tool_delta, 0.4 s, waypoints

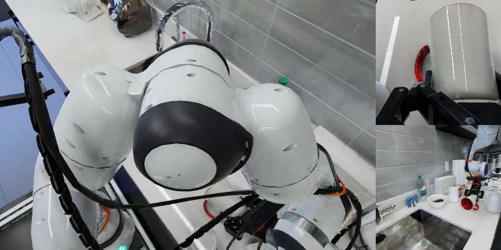R 135 773 234, -53 62 58, 79 10 60, 76. Camera 805, 0 82 58, 100 0 0

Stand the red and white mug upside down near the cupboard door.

R500496504500498499460
